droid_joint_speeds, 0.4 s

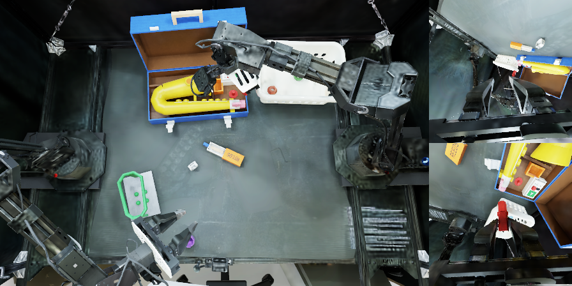R joints -24 28 -29 -7 108 -47, 190 -90 189, 1 -33 -94, 92 38 -13, 21. L joints -51 10 16 65 76 40, -176 73 209, 52 -71 -46, 59 70 -41, 36. Camera -136 -5 860, 22 2 -98, -1 -100 -2

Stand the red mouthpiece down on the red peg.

[0.08, 0.40, -0.24, -0.29, -0.03, 0.20, 1.00, 0.00, 0.00, 0.00, 0.00, 0.00, 0.00, 0.39]
